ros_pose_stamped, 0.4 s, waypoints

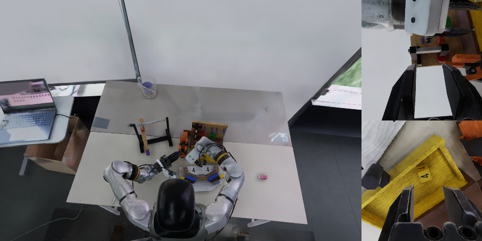R 350 -98 71, 18 7 -98, 66 73 17, 30. L 301 5 153, 60 -80 -2, 5 7 -100, 26. Camera -90 -17 1136, 51 2 -86, 4 -100 0
right_pose: {position: {x: 0.3497, y: -0.0980, z: 0.0714}, orientation: {x: 0.362, y: 0.927, z: 0.064, w: 0.072}}
right_gripper: {position: 0.0298}
left_pose: {position: {x: 0.3013, y: 0.0053, z: 0.1527}, orientation: {x: -0.200, y: 0.686, z: -0.653, w: 0.249}}
left_gripper: {position: 0.0260}

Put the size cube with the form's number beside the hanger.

right_pose: {position: {x: 0.3582, y: -0.0978, z: 0.0768}, orientation: {x: 0.249, y: 0.965, z: -0.002, w: 0.083}}
right_gripper: {position: 0.0286}
left_pose: {position: {x: 0.3012, y: 0.0054, z: 0.1523}, orientation: {x: -0.201, y: 0.687, z: -0.653, w: 0.250}}
left_gripper: {position: 0.0271}
